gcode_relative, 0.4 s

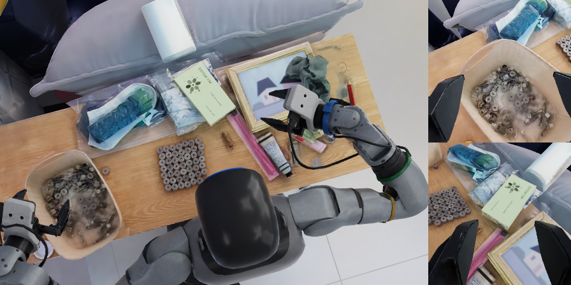R 219 -132 170, 52 72 -46, 81 -58 1, 50. L 164 337 194, 71 -41 -58, -49 -87 1, 82. Camera -11 54 1205, 18 -5 -98, -29 -96 0

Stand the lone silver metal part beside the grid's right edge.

T1 G91 G1 X6.0 Y47.8 Z-9.9 A-0.8 B0.1 C6.3 S37.9
